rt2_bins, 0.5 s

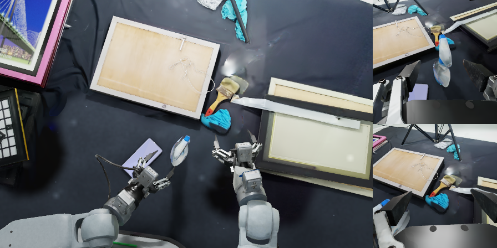R 414 -325 239, 78 23 -59, 27 -96 -2, 101. L 307 -131 210, 69 -45 -57, -54 -84 0, 74. Camera 290 -197 1246, 13 2 -99, 13 -99 0

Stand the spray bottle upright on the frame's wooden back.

0 128 128 128 128 128 128 0 126 122 127 127 127 126 70
